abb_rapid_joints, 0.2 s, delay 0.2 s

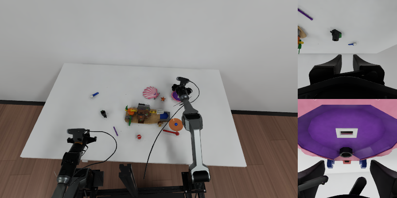R joints 6 149 -126 -26 34 42, 650 -300 42, 64 -22 -73, 32 95 0, 83. L joints -3 34 -14 7 20 -8, 216 314 175, 81 7 -58, -7 100 2, 20. Camera -156 -22 1053, 57 -2 -82, 1 -100 3
T_ROB_R: MoveAbsJ [6.0,148.8,-125.7,-25.6,34.5,42.3], vmax, fine, tool0;
T_ROB_R: g_MoveTo 83.0;
T_ROB_L: MoveAbsJ [-2.6,34.4,-14.1,7.3,20.4,-7.9], vmax, fine, tool0;
T_ROB_L: g_MoveTo 20.4;

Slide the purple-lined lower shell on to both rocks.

T_ROB_R: MoveAbsJ [5.6,152.3,-130.5,-24.1,35.7,40.4], vmax, fine, tool0;
T_ROB_R: g_MoveTo 84.2;
T_ROB_L: g_MoveTo 20.1;
